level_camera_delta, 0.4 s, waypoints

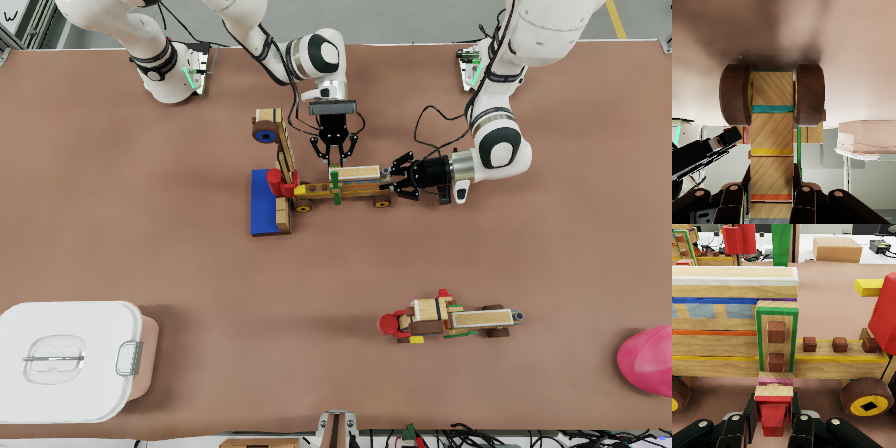R -20 870 494, 4 50 -87, -100 -3 -7, 31. L 108 836 435, -97 26 -5, 5 -1 -100, 32. Camera 933, -2 94 35, 100 2 0

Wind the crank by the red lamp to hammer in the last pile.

R503500499500500500469 L506502501500499499468
